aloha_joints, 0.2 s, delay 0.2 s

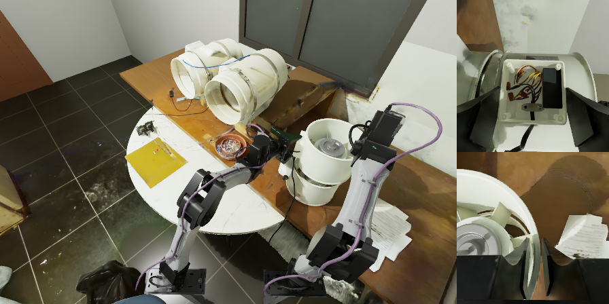R joints -31 84 95 -43 9 4, 339 -442 334, 63 -56 -53, -65 -76 2, 16. L joints -39 123 88 33 12 -91, 446 -244 251, 62 -78 -4, 5 -1 100, 81. Camera -125 6 889, 64 2 -77, 2 -100 -2
[-0.686, 2.145, 1.542, 0.567, 0.214, -1.591, 0.93, -0.540, 1.474, 1.653, -0.746, 0.158, 0.074, 0.18]

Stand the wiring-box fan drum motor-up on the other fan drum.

[-0.670, 2.159, 1.502, 0.658, 0.220, -1.580, 0.46, -0.525, 1.440, 1.565, -0.705, 0.156, 0.104, 0.00]
